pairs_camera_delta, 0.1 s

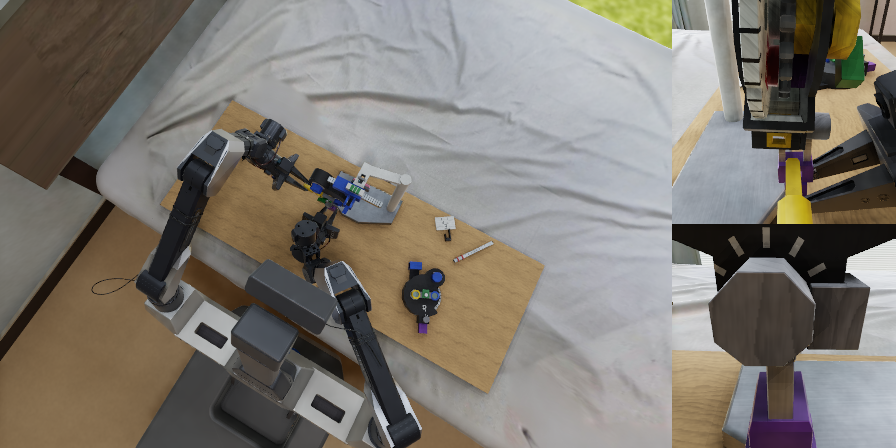R -15 -46 1209, 43 -69 58, 89 44 -13, 24. L -90 -112 1156, 76 51 40, -46 86 -21, 15. Camera 1229, 0 -23 -97

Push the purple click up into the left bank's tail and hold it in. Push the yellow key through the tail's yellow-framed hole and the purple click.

R: position x=+1 y=+2 z=+4 rotation rx=-0.4 ry=+0.1 rz=-0.1 grip=-24 | L: position x=+0 y=+0 z=+0 rotation rx=+0.1 ry=+0.1 rz=+0.0 grip=-15
